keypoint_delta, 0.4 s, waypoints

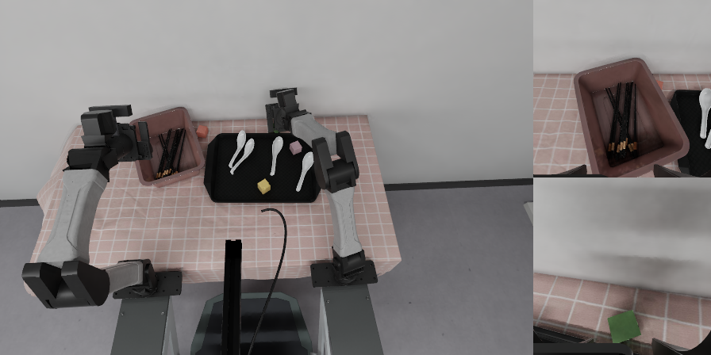R 50 929 733, -20 70 69, 97 7 22, 64. L -371 729 487, -2 65 76, 100 -2 4, 73. Camera 979, 0 88 48, 100 0 0

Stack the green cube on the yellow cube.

R494529523504502500495501498 L500500500505500500496500500
